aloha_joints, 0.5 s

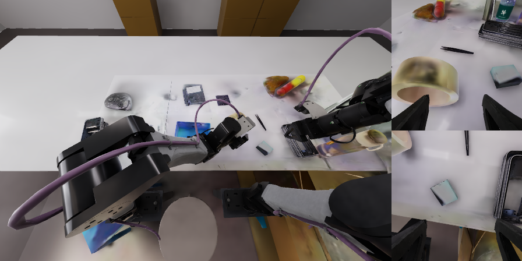R joints -43 86 74 -73 -8 -53, 219 -400 171, 17 4 -99, 18 -98 0, 72. L joints -59 113 55 32 1 1, 268 -221 105, 46 -78 -42, -87 -50 -1, 57. Camera 53 -6 550, 44 -3 -90, -3 -100 2
[-1.031, 1.968, 0.967, 0.563, 0.011, 0.020, 0.64, -0.749, 1.499, 1.299, -1.271, -0.144, -0.925, 0.81]

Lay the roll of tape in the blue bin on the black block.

[-1.027, 2.177, 1.068, 0.664, 0.011, 0.009, 0.64, -0.749, 1.499, 1.299, -1.271, -0.144, -0.925, 0.80]
